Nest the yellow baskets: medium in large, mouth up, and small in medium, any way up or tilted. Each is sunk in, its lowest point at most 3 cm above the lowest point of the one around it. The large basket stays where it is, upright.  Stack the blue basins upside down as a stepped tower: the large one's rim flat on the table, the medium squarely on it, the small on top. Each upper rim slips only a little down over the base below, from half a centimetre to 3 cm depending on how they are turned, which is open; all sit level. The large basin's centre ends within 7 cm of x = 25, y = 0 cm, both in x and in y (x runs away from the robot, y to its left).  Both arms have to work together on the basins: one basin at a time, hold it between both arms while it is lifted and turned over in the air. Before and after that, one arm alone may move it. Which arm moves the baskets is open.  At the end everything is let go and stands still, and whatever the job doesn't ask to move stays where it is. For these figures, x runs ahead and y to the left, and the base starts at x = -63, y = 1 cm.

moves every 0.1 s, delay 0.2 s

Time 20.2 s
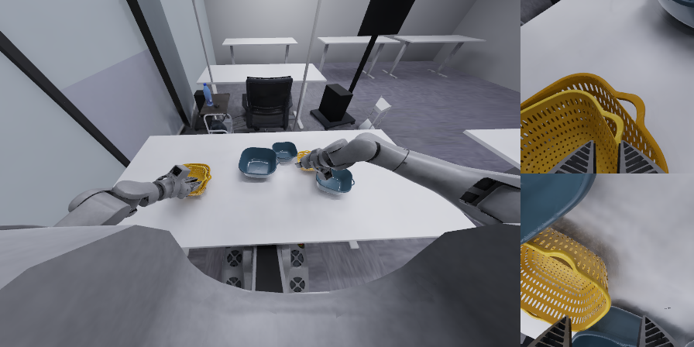C551 R555644385489579560413522455058e614570271 L423644357517572568579531447019e386558219 E500550

hold
hold
R500502503500504500500 L500496498
R500504505500508500500 L500491495
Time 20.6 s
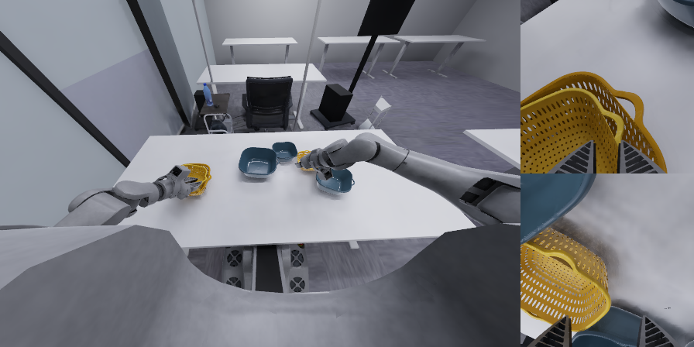C551 R555644385489579560413522455058e612571272 L423644356517572567579531447019e386557219 E500550

R498511508499512500500 L500483489500499500500
R498518509498513501500 L500478483
R497523509498508501500 L493476475500495497532
R499524510499504501500 L484475470501491495532
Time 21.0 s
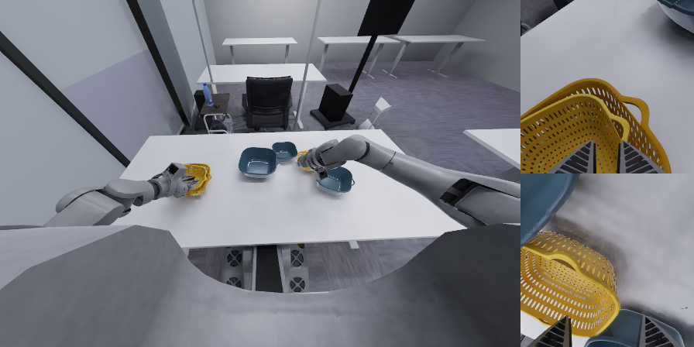C551 R555648389499579561408523469058e607575274 L422636354516571569579533448019e387555213 E500550

R501519508 L472479465502486493526
R501512506 L463482462504483492512
R501506503500500500460 L457482462505481491506
R500502502500500500460 L454481463506481490500
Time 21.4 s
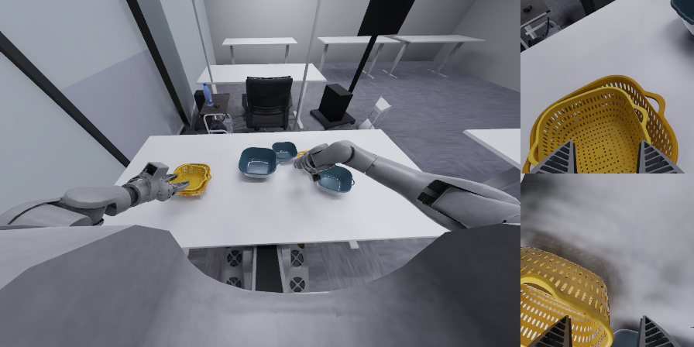C551 R556656392501580560406522472058e601578276 L409624343508566574589529465058e395553196 E500550

R500500501501500500460 L453480464508481490500
R500499500501500500484 L454480464508481490500
R500501499500500500494 L453479464509481489500
R501501499500500500495 L452479465510482489500
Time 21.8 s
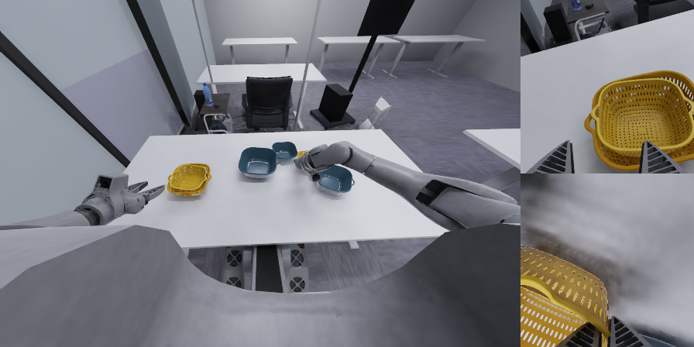C551 R555656393501579561406522472005e601578276 L388615329495558581598520492059e412551177 E500550

R501495499500500500495 L456482468509484490500
R500489499 L462484473508486492500
R500475499 L473489481506490494500
R501464500 L483492489505494496500
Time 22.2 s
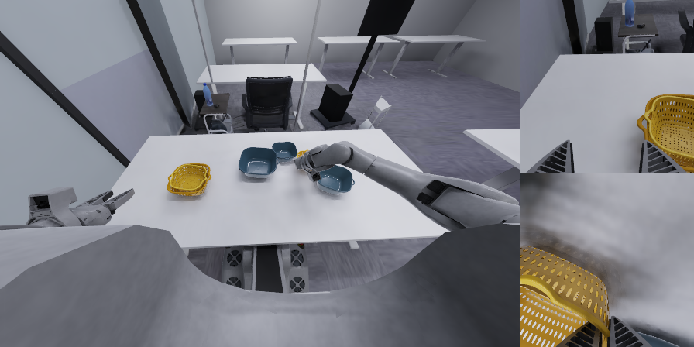C551 R555654392501580561406522472005e602578276 L370606316483549586599506516059e426550168 E500550

R501457502 L492495496503497498500
R501456502 L497498500
R501464502 L500498501
R501473502
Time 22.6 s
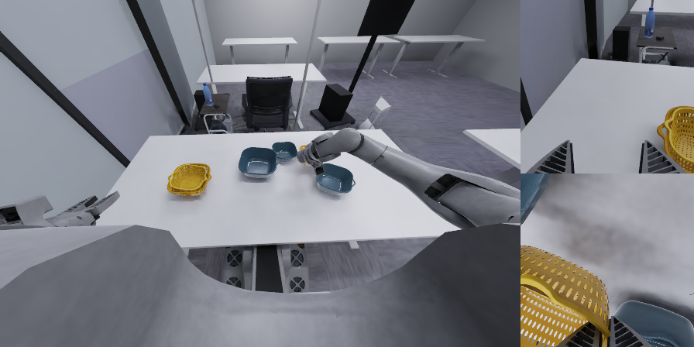C551 R555639392500580560406521473005e603575278 L365604312480546586598503521059e431551167 E500550

R501486501
R501494502 L500499501
R500497501
R500497501
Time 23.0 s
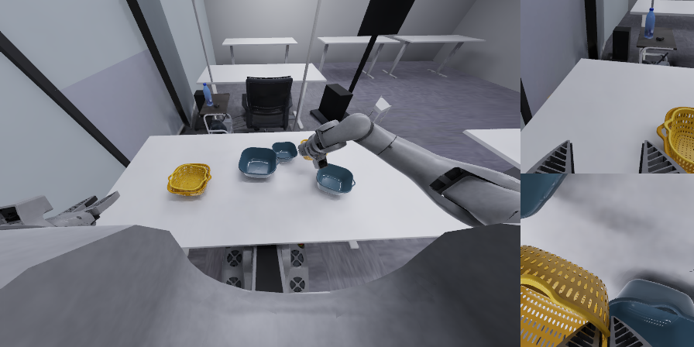C551 R556633392501580560406522472005e604573280 L365604312480546586598502521059e431551167 E500550

R500498500
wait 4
R493499498500498500495
R486499497500496500495
R470499492500491500495
R459499489500487500495
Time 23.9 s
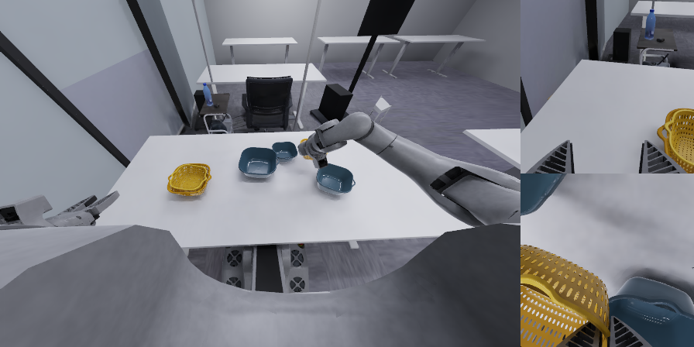C551 R553632392499580560407522470005e604573281 L365604312480546587598502522059e431551167 E500550

R448498486500483500495
R441497485500481500495
R438495484501480500495
R438494485501480500495e495490516
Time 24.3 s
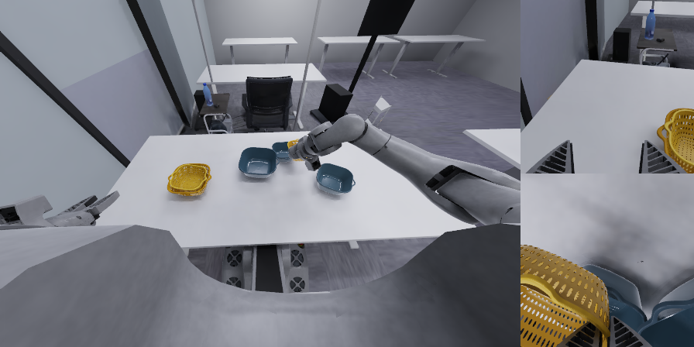C551 R533633385485580558416521450005e602572283 L365604312480546587598502522059e431551167 E500551

R438495484501480500495e493488520
R439488491502481501495
R436490489502481501495
R437493486501481500495
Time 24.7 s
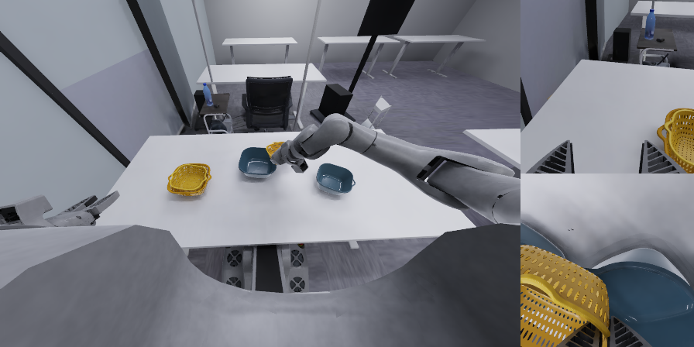C551 R508632378469580551434521428005e598570290 L365604312480546587598502522059e431551167 E500551

R438494485501480500495
R438493487502480500495e482483525
R436491488501481501495e478481526
R436488490502481502495
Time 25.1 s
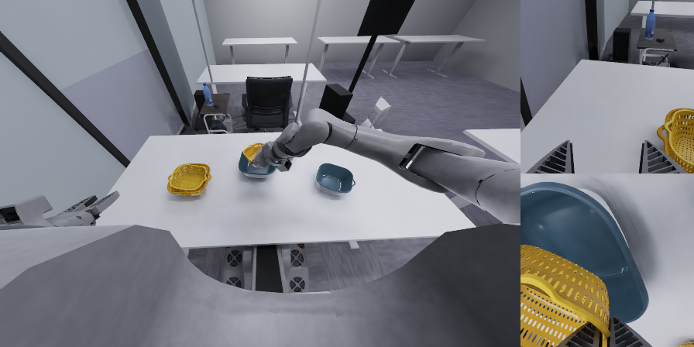C551 R483632369457581540458521412005e591566298 L365604312480546587598502522059e431551167 E500551

R435489488502480501495
R435491486501480501495
R434490487502481501495
R435492486502480501495
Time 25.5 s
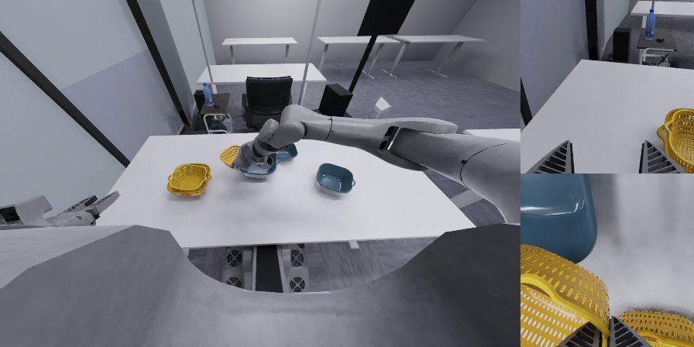C551 R459630363446580527484521404005e579559307 L365604312480546587598502522059e431551167 E500551

R434492484501480501495
R434492484501480501495
R437495483501481501495
R441498484501482501495
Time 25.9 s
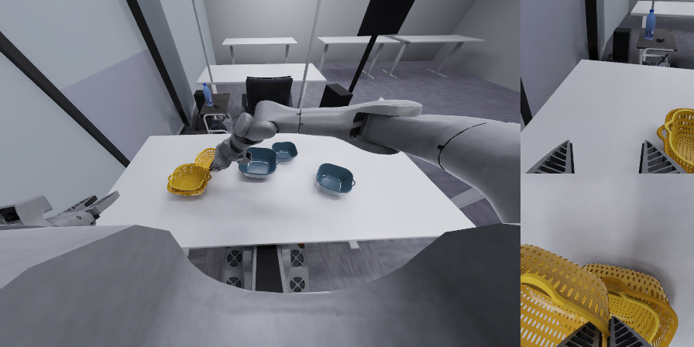C551 R434629357441580511511521403005e562554312 L365604312480546587598502522059e431551167 E500551

R453508487501486501495
R464516489501489501495
R480528491501493500495
R490534493500497500495
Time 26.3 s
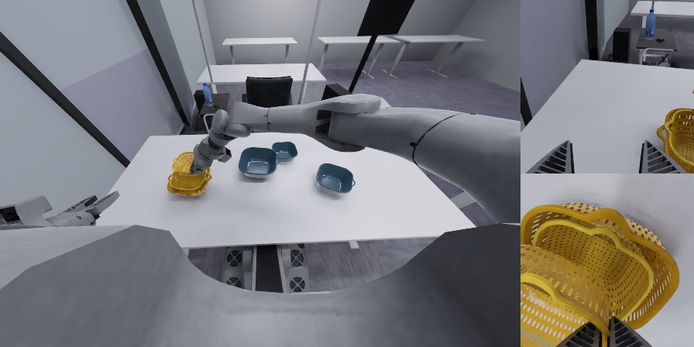C551 R416632353439579500530523407005e545553310 L365604312480546587598502522059e431551167 E500551

R496532494
R498528495
R499520495
R499514495
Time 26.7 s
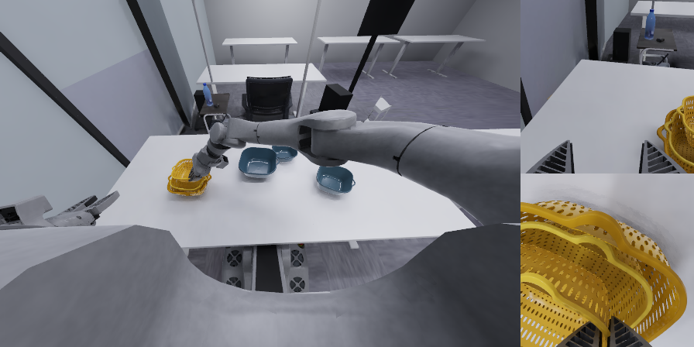C551 R413643352439579499531523408005e537557304 L365604312480546587598502522059e431551167 E500551

R499507499500499500515
R498503502500499500515
R498502501501499500512
R498501498
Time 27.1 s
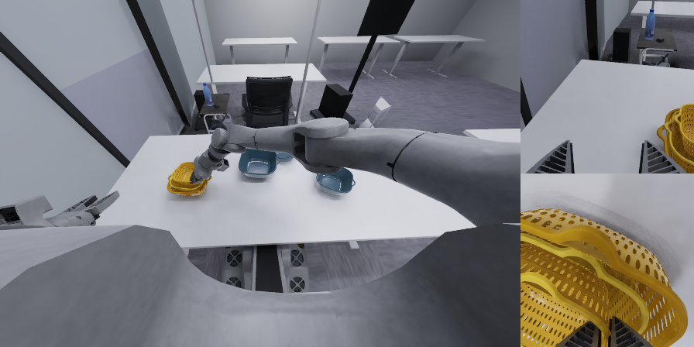C551 R413646353439579498531522408017e534559302 L365604312480546587598502522059e431551167 E500551

R500502497
R502503499
R502503500
R502503500
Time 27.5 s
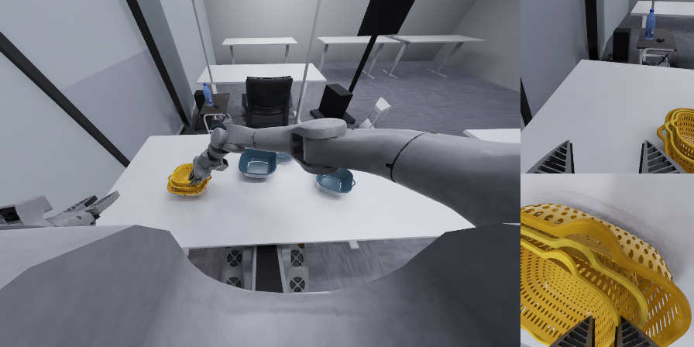C551 R412645352439579498532523408018e533559301 L365604312480546587598502522059e431551167 E500551

R501503499
hold
hold
hold
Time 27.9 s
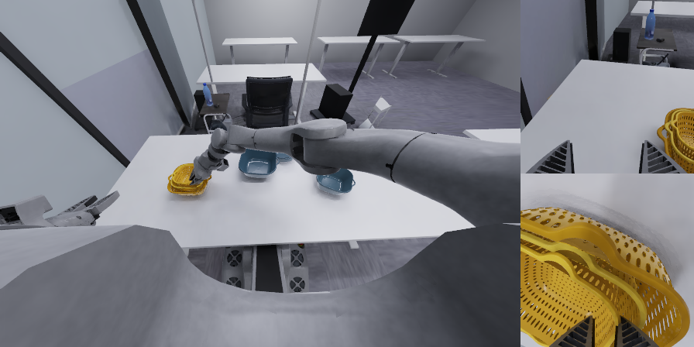C551 R413646352439579499532523408018e534559301 L365604312480546587598502522059e431551167 E500551

hold
R502495499 L506502501500500504500
R504490498 L512504501500500509500
R511481501499502500500 L523507499500500519460
R515473501498504500500 L532510498500500527460
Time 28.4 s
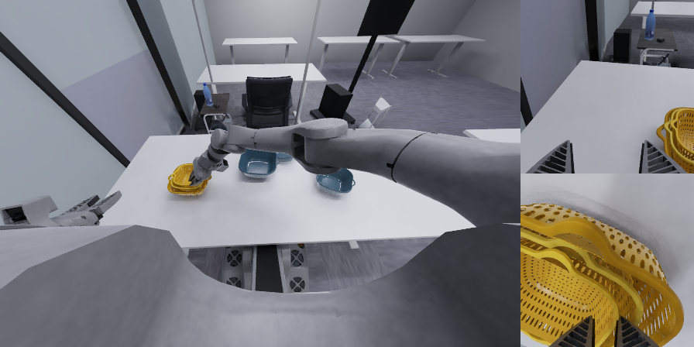C551 R413645351439579498533523409018e537558303 L368605313477544587597508521059e435552166 E500551

R525473504493510500518 L542510498502502534461
R532476505489515500518 L547513497503504538486e514500499
R541486508483522500533 L554518497504509540500e496507504
R545492508479527500526 L560520499504514540500
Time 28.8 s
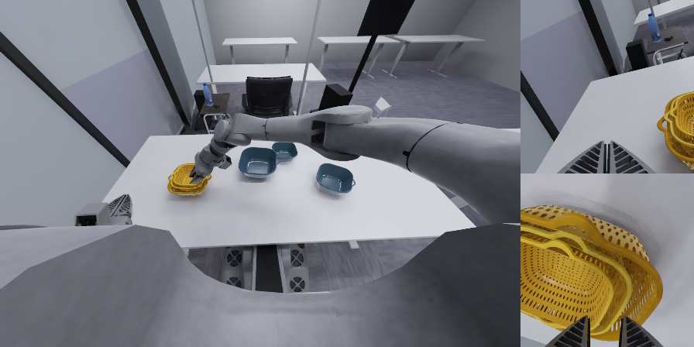C551 R421635350438578498521514403033e548556309 L384611314461529588584550521000e443554166 E500551

R549501506476529499514 L559522501505519537500
R549504504475530500500 L556521503506521534500
R550505503475530500500 L553520503506524532500
R550507500474529500500 L552520504505527530500
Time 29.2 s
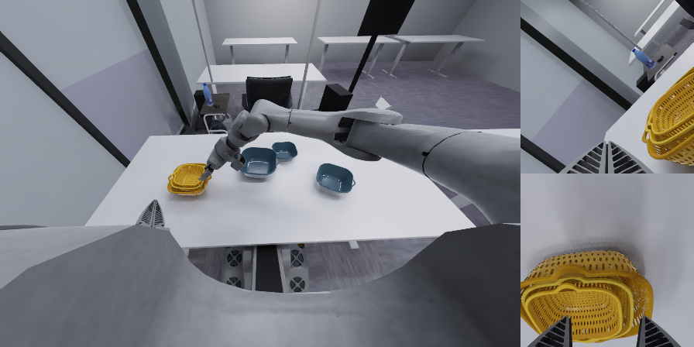C551 R437630354435576499480482404058e561560308 L409619313475503597548587510000e437560171 E500551

R549507499474529501500 L549519504503530527500
R548508498474529501500 L548518503502531526500
R548508497474529501500 L547518502500533524500
R547508497474529501500e526518480 L547518502498535522500
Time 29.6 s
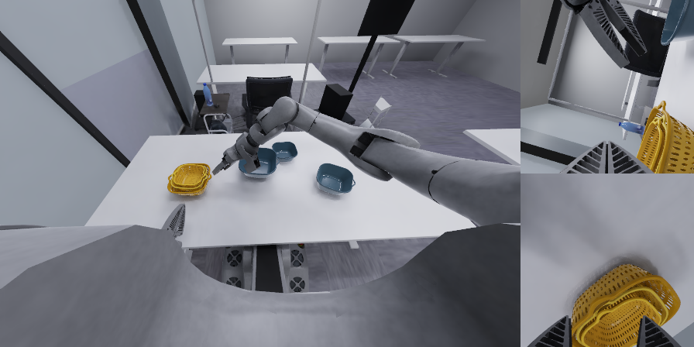C551 R455628357433574500445450433058e569569302 L432629312517496599512599502000e421565181 E500551

R546508498474529502500e532514480 L547517502495537520500
R548502508475531502500 L546517502493537519500
R548502507475531502500 L544516501491534517500
R546502505475531502500 L540514500490532515500
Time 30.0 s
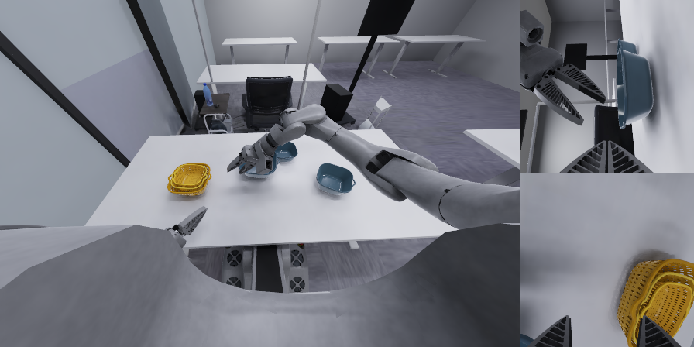C551 R473629357431572502429432484058e579576293 L451638310562513578484599496000e401562195 E500551

R546502504475531503500 L530511500491525511500
R546502503475530503500 L522507502493518508500
R546502502475530503500e534498478 L512502502497509504500
R545501502475530503500e536493481 L503498502500503502500
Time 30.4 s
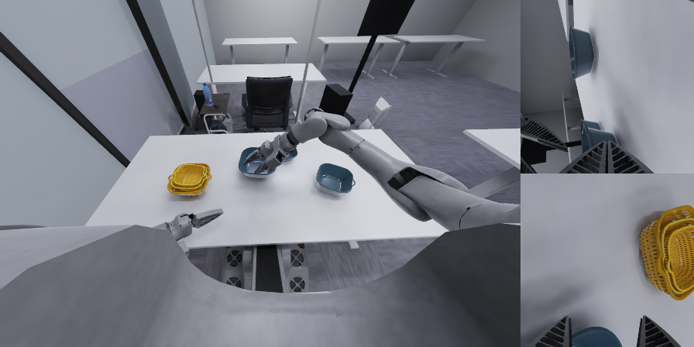C551 R491628360429570507437433540058e590579284 L463644308581533549467594491000e389558211 E500551

R547502506476530503500 L501500500
R544502506477529503500
R531512503480523503500
R520518504485517502500e513493496
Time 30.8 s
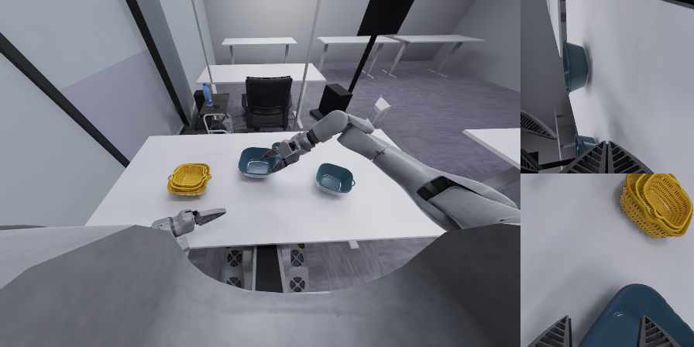C551 R508627362430570513467452581058e600578278 L464643309582534547465593492000e388557214 E500551

R507522506491511502500e508493502
R503521513496506500500
R496515508
R493509506
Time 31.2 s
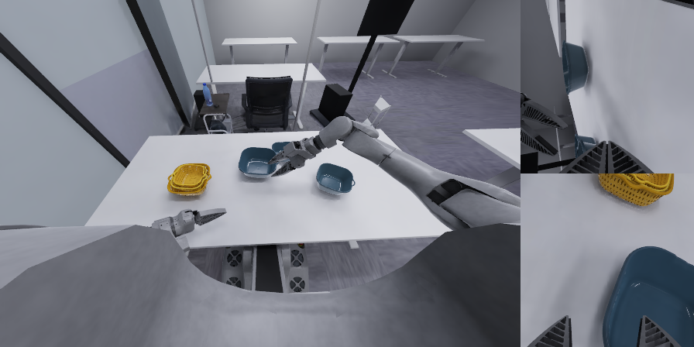C551 R512637364431571514483465592058e602578276 L464643309581534547465593492000e388557214 E500551

R495503504e501497504
R497498502e504496503
R501494504
R500495502
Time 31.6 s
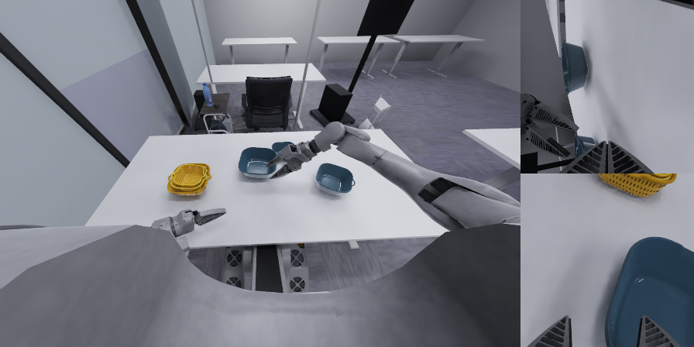C551 R510640365431571514483466593058e601578277 L464643309581535547465593492000e388557214 E500551

R499496502
R499496501
R499497501
R500498501
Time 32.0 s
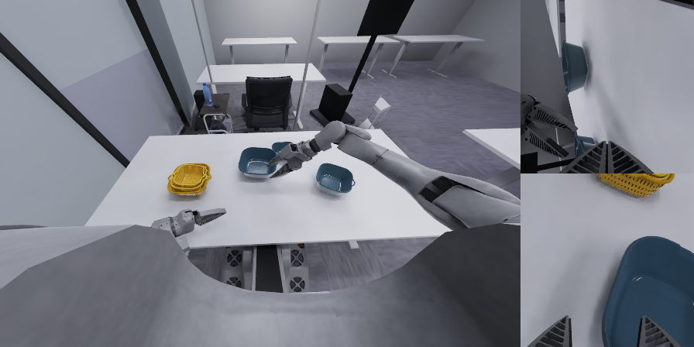C551 R510640365431571514483466592058e601577277 L464643309581535547465593492000e388557214 E500551

hold
hold
hold
hold
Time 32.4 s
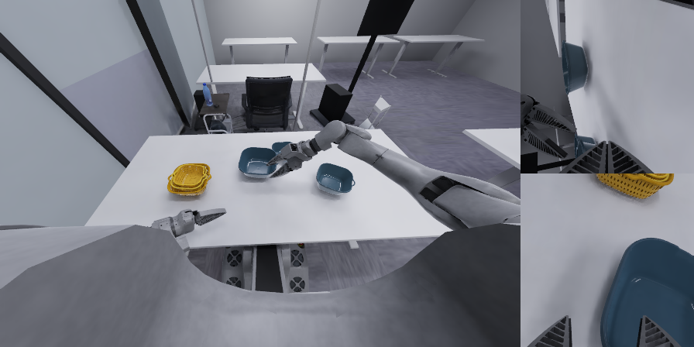C551 R510639365430570514483465592058e601578277 L464643309581535547465593492000e388557214 E500551

R498504502501500500500
R495509503
R492518504502500501500
R489523506
R489526503
R489523503
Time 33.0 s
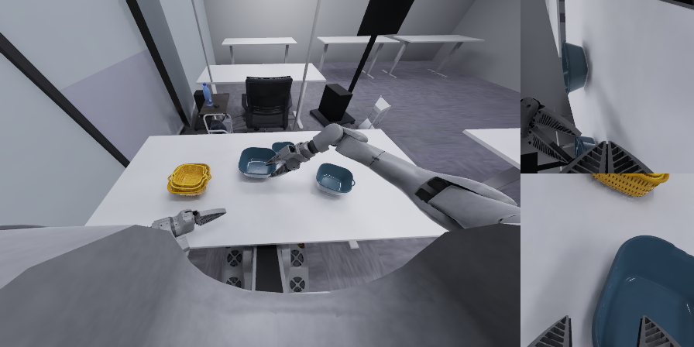C551 R508645368429569516485463591058e598579278 L464643309581535547465593492000e388557214 E500551

R492515504
R494510502
R497506501500500500460
R499504499500499499460
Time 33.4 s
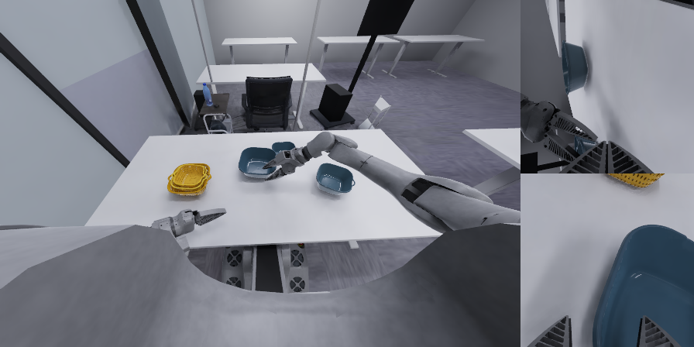C551 R505651369429569516485463592058e594581279 L464643309581535547465593492000e388557214 E500551

R499502499500499499460
R499502499500500499484
R500503498500500500495
R500503498500500500495
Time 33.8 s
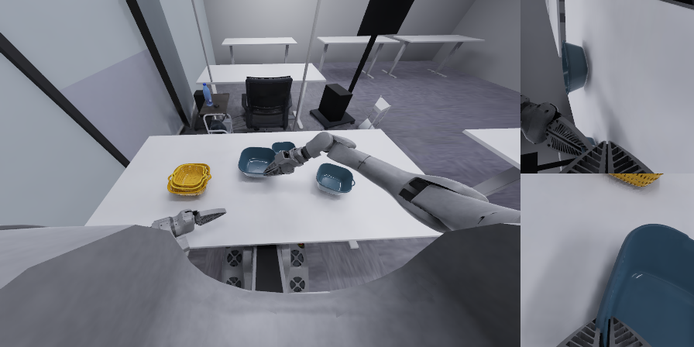C551 R504651370429569516484463591004e593581280 L464643309581535547465593492000e388557214 E500551

R500503498500500500495
R499500497
R498499496
R498491495
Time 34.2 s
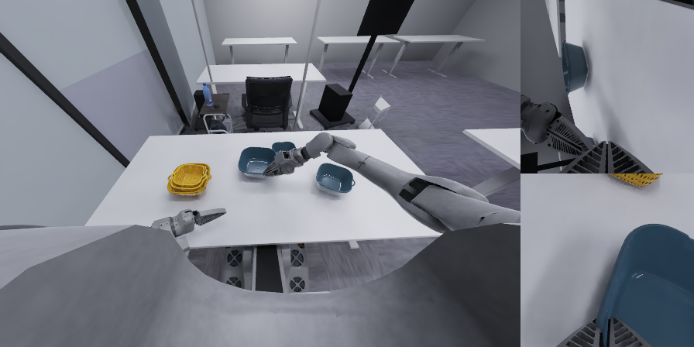C551 R504651369429569516484462591004e594581279 L464643309581535547465593492000e388557214 E500551

R499484495
R499471496
R499462496e515489503
R500460499e515487506
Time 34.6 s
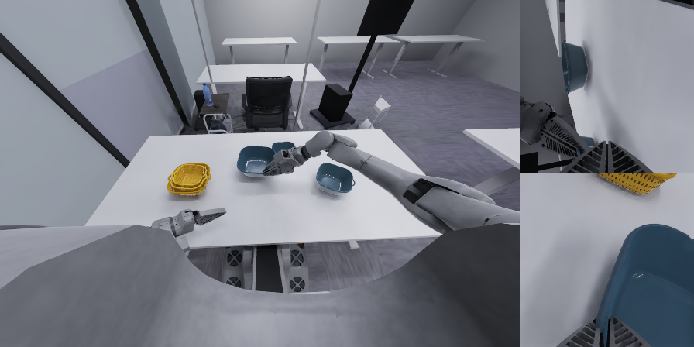C551 R503645367429569516484463591004e596580279 L464643309581535547465593492000e388557214 E500551

R502461502
R501470503
R501479502
R501489501
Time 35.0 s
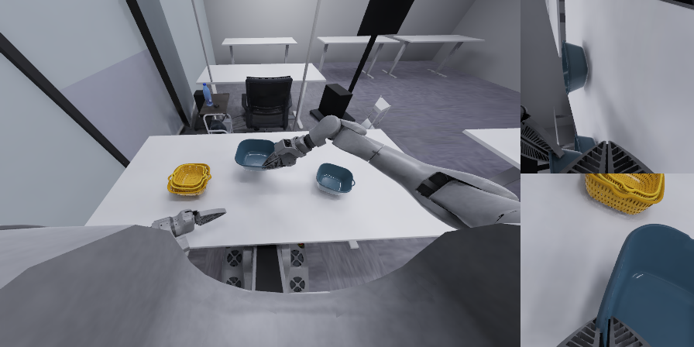C551 R503631366429569516484463591004e600576280 L464643309581535547465593492000e388557214 E500551

R500494502e504495503
R500497501e503496503
R501497502
R500498501
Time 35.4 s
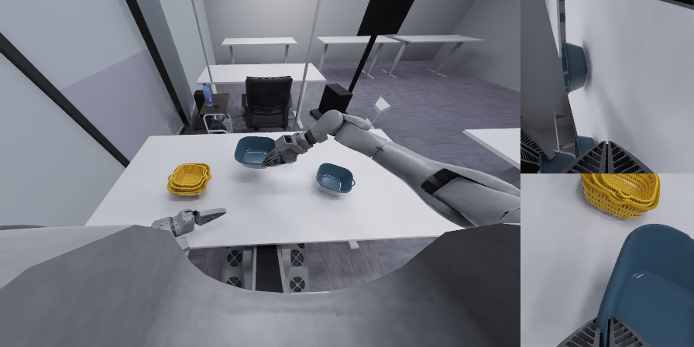C551 R503629366429569516484463591004e601575281 L464643309581535547465593492000e388557214 E500551

R500498501
R500498501
R500498501
R500498501
hold
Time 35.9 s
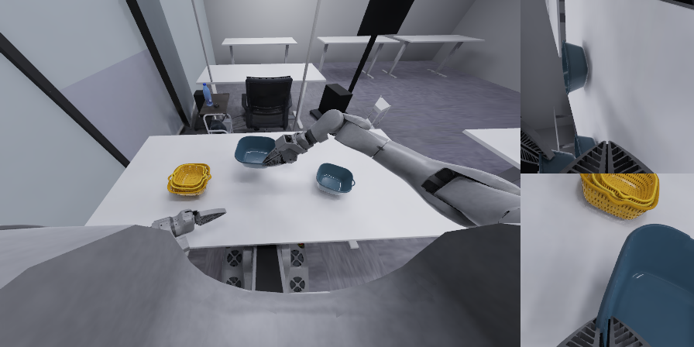C551 R503628366429569516484463591004e602575281 L464643309581535547465593492000e388557214 E500551

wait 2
R502502494
R503503487500499499496
R506509470
R509512459499498499496
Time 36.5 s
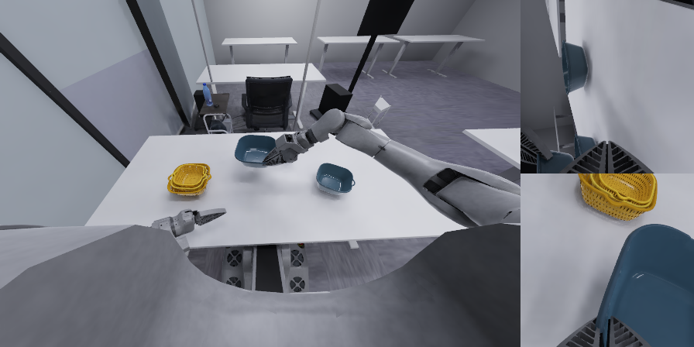C551 R503628365429569516484462591004e604574278 L464643309581535547465593492000e388557214 E500551

R513518445499497499496
R514519439
R515521433499497499496
R515521431498496498496
